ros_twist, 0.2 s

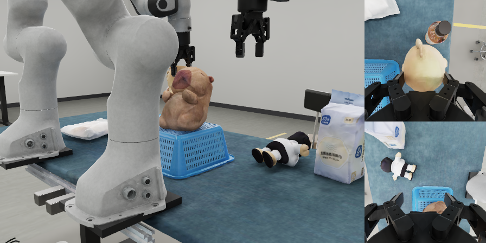R 336 -310 323, 0 1 -100, -100 -2 0, 82. L 515 128 246, 11 6 -99, 99 4 11, 73. Camera -433 -838 342, 69 70 -21, 71 -70 0

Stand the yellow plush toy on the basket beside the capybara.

right_twist: {linear: {x: 0.000, y: 0.000, z: 0.000}, angular: {x: 0.00, y: 0.00, z: 0.00}}
right_gripper: {position: 0.082}
left_twist: {linear: {x: -0.003, y: -0.001, z: 0.123}, angular: {x: 0.00, y: 0.00, z: 0.00}}
left_gripper: {position: 0.033}
